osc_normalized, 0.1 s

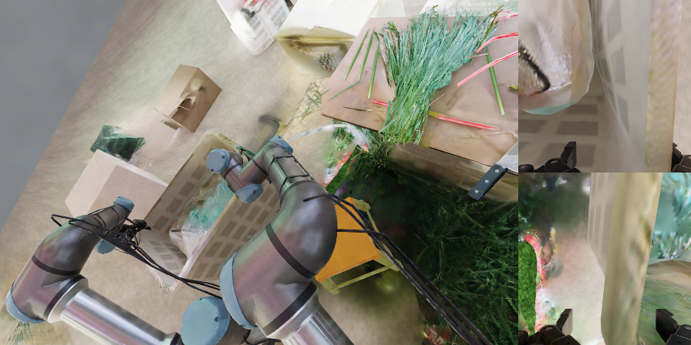R 530 460 324, 34 19 -92, 36 88 32, 87. L 160 1062 338, 6 12 -99, -89 45 0, 88. Camera 158 -208 1134, 31 61 -73, 24 -79 -56

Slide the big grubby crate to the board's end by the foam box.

[0.023, -0.012, 0.001, 0.000, 0.000, 0.005, -0.99, 0.020, -0.015, 0.001, -0.002, 0.003, 0.011, -1.00]
